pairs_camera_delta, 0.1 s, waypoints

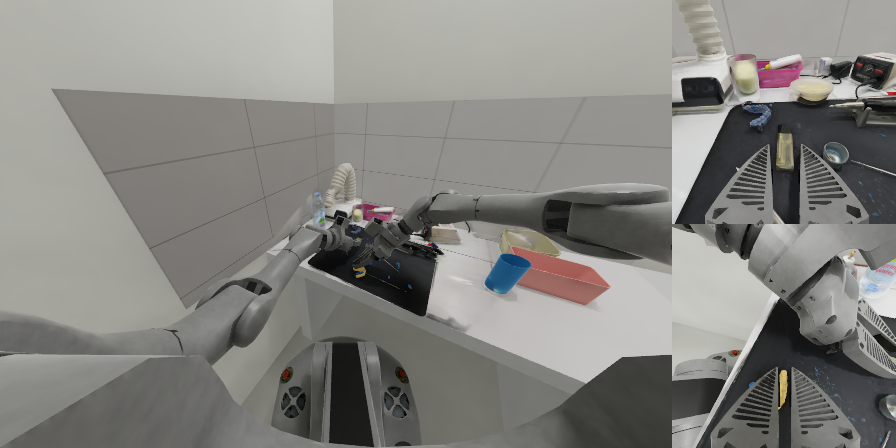R 83 160 776, -60 60 52, 24 -49 84, 15. L 90 82 929, 50 11 86, 81 28 -51, 39. Base. Camera 561, -1 -87 -50

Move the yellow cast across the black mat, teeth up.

R: position x=+2 y=+0 z=+0 rotation rx=+0.0 ry=+0.0 rz=+0.2 grip=-7 | L: position x=+0 y=+2 z=+1 rotation rx=+0.4 ry=-0.2 rz=+0.4 grip=+1 | base forward=+0 left=+0 turn_left=+0.0
